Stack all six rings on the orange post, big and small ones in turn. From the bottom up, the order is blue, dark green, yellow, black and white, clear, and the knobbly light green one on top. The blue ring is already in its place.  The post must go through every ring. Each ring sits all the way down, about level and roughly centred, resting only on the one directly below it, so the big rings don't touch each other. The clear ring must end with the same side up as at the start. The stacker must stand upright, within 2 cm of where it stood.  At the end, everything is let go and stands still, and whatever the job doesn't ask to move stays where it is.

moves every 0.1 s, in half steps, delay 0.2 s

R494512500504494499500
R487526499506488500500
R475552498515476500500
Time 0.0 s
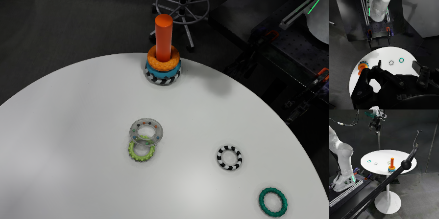C564 R556529337528596490550477416088e643468395

R465574499521466501500
R466568496519470501500
R462574495519466501500
R458578498521464501500
R463566501519466503500
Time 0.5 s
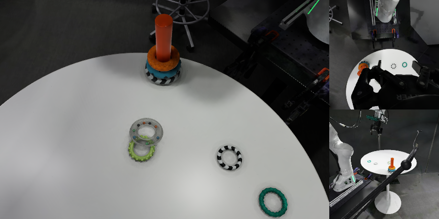C564 R552539336529596502561483422088e636466391

R461572500521464503500
R459576500521460503500
R463568499519464501500
R461574500519464501500
R457578501521462501500
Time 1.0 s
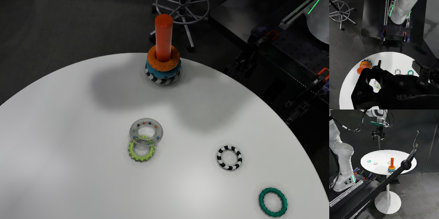C564 R545552336527594520576492435088e627465383

R461566502519464501500
R461572500521462501500
R456576499521460503500
R461566500519464503500
R460570498519462501500
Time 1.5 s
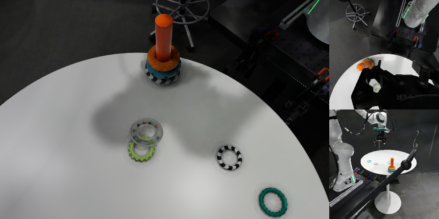C564 R539566336522591536587499451088e619466374

R458574498521460501500
R461564500519464501500
R460570498521464501500
R456576499521462501500
R460564498518464499500
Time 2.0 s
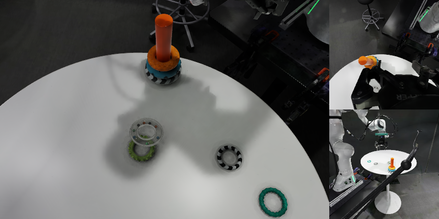C564 R532581336511585552596504473088e610469364

R458570496518462499500
R455572495520460499500
R457562494518464499500
R457568493520464499500
R452572492521462501500
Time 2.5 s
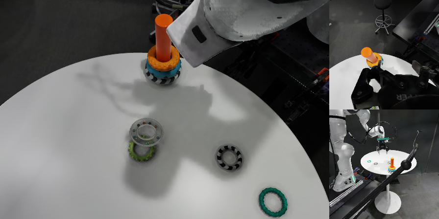C564 R526594336500578563600505494088e602474355

R454562489519466501500
R452566490518464499500
R449568488520462499500
R453560487518466499500
R456558489518468499500
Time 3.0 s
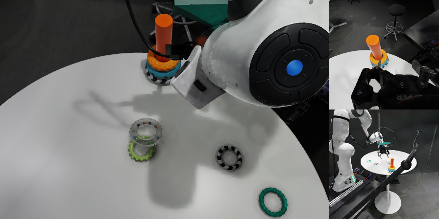C564 R520606336487570570599505514088e596479347

R460552488516470500500
R462544487513474501500
R466536488511478501500
R468528490509482502500
R475516490507486502500
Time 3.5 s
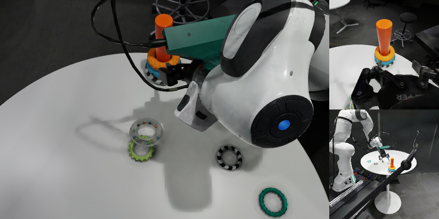C564 R515617335476564573595502530088e591486340

R477512491505488503500
R477510491505488503500
R478510493505488503500
R478512493505488503500
R478514493505488503500
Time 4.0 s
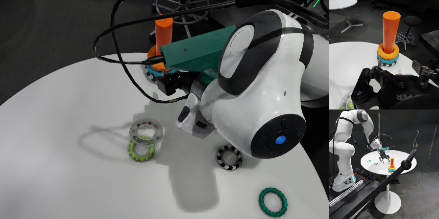C564 R513621335472561574593500536088e589489337

R480512493505490503500
R484506494502492501500
R486502493500494502500
R486498493
R486494493
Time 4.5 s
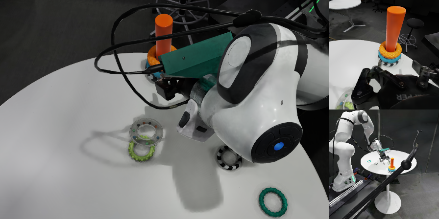C564 R512623334469560574592499539088e589491336

R486494495
R489496497
R493498498
hold
hold
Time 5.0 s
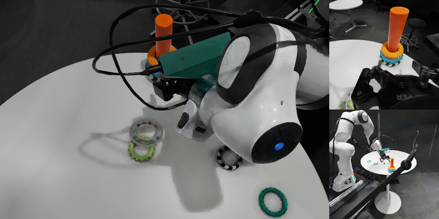C564 R510623334467559574591500541088e588491335

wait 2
R493510514
R489518528
R482528544
R480534553
R489530544
R492526541
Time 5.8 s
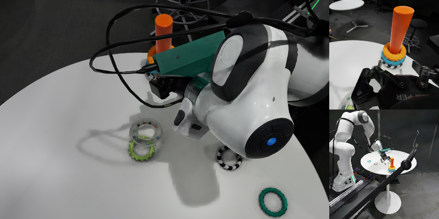C564 R507626338466558574591500542088e587492335

R495520536
R499514527
R501510527
R501508527
R502506522
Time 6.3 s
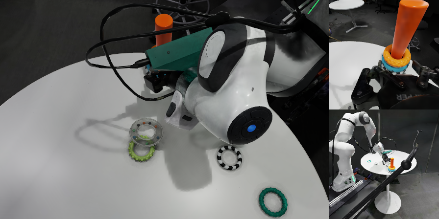C564 R504628343466558574591499542088e585494335

R502506524
R502506524
R502506524
R502508524
R502508524
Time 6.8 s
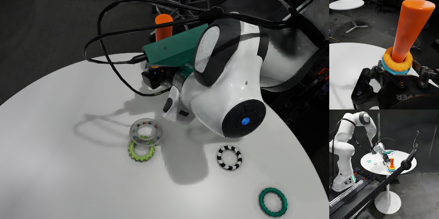C564 R503629346466558574591499542088e584494336

R504506522
R505506519
R506506515
R507506513
R509504510
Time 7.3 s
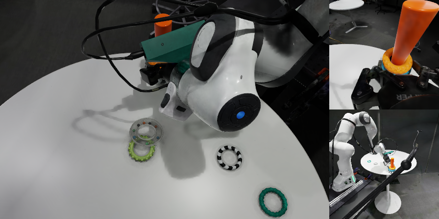C564 R502629348466558574591499542088e583494337

R509504510
R509504510
R508504508
R507502504
R506498500
R505496497
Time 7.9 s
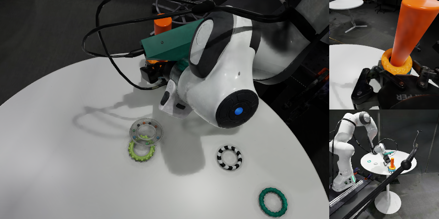C564 R502630350467559574591499541088e583494337

R505494497
R503494497
R502492500
R500494502
R500496502
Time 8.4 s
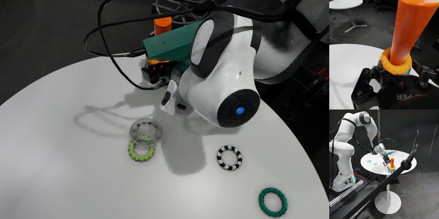C564 R503630349467560573591500541088e583494338

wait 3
R497500503
R491500506
R491500506
R493500506
R494500501
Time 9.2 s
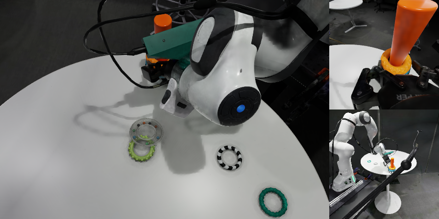C564 R503630350467560573591500541088e583493338

R496500499
R496500499
R496500499
R496500499502500500460
R496500499502500500460
R496500499502500500460
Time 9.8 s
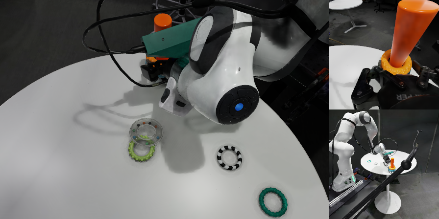C564 R502629350467559573591500541087e583493338

R498502499502500500460
R498502499502500500460
hold
hold
hold
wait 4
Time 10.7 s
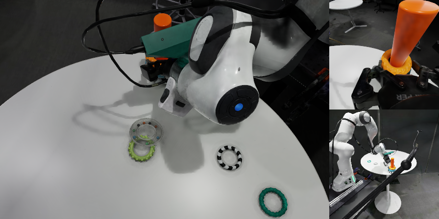C564 R502629350467559574591500541086e583494338

hold
R508488498
R515472496
R516448498
R516424498
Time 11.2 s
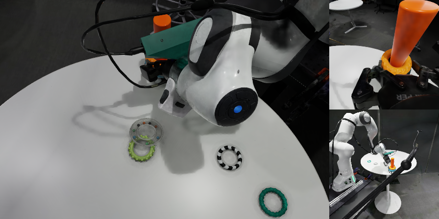C564 R502629350467558574591500541086e583493338

R516406500
R519398503
R524396506
R527398508
R529400509
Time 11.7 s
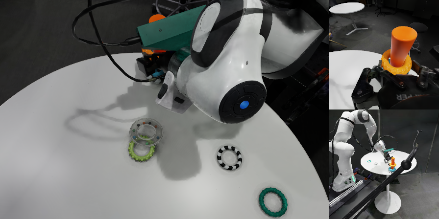C564 R500617349466557575591500541086e587488341

R529402509
R529404507
R529404507
R527410508
R524416506
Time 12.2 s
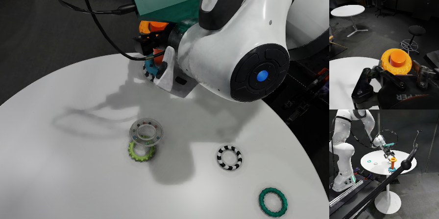C564 R500599349466557575591500541086e594480348

R525442508
R527466508
R527484508
R527494508
R524496506
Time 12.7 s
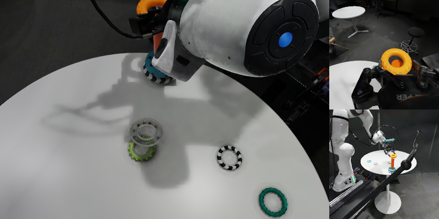C564 R500590349466557575591500541086e598476352

R520494505
R513492503
R507492502
R502496500
hold
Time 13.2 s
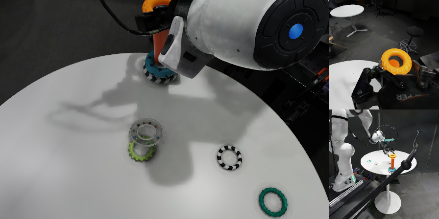C564 R503589350467559574591500541086e600475354

R498504499
R498504499
R498504499
R495504497
R495504497
R495504497
R495504497
R495504497
R509504479
R521504462
R536502439
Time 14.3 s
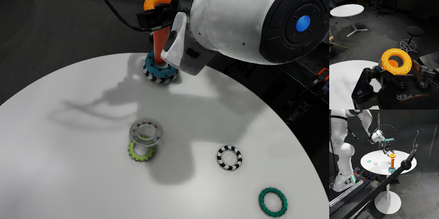C564 R504589349467559574591500541086e601474354

R547498426
R552494421
R549514425503504503490
R543534433503504505490
R538552439503506505490
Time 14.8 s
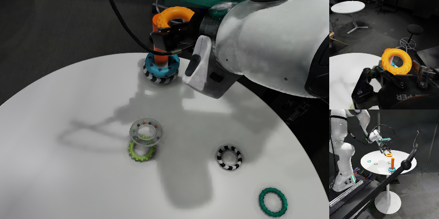C564 R514591335467561572590498543086e602475350

R521542462503506505490
R511554472503506505490
R503564481503506505490
R504580483501506506490
R502570483500506506490
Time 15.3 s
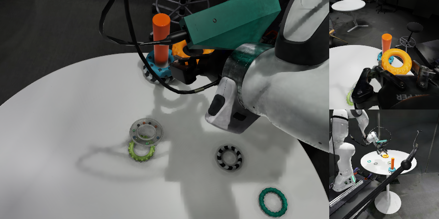C564 R519600328467560573590498543086e600479344

R501578479499504504490
R500582475499504504490
R501592473497504505490
R500576475497504505490
R500582475497504505490
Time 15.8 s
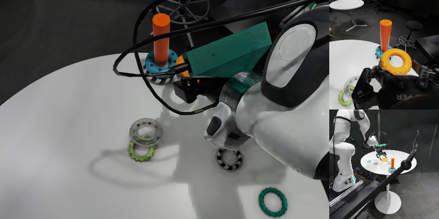C564 R522615326468559574591497542086e595486337

R502584475499504504490
R502588475497504505490
R501572479500504506490
R499566482500502506490
R496558483498502507490
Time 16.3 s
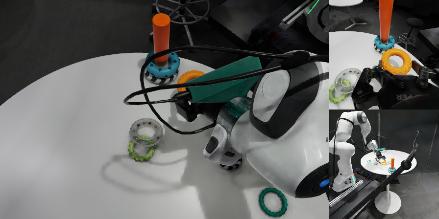C564 R523628323468559574591497542086e592493331

R496552483497502505490
R493538487497502505490
R491534490497502505490
R492530492497502505490
R492528492498502507490
